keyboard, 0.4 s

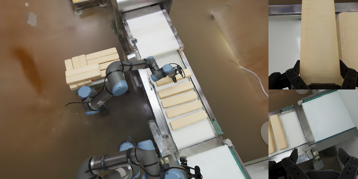R 308 989 -182, 47 88 -4, -4 -2 -100, 88. L 393 1387 567, 41 90 13, 31 0 -95, 80. Camera 1493, 0 95 30, 100 0 0

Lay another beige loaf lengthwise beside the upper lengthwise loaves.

L> d1 r2 x1
